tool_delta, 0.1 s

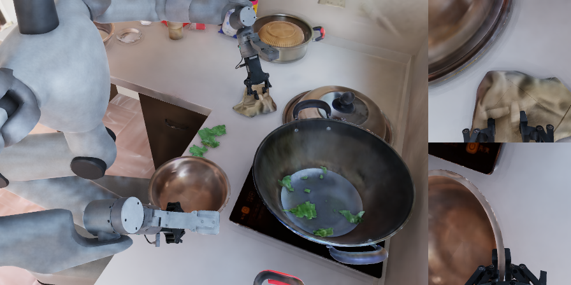R -65 719 360, 40 84 37, 0 40 -92, 5. L 165 766 874, 29 82 -49, -87 1 -50, 28. Camera 800, 0 76 65, 100 -1 0

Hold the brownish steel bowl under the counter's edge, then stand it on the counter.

R506494489501501500495 L503500495500500500472
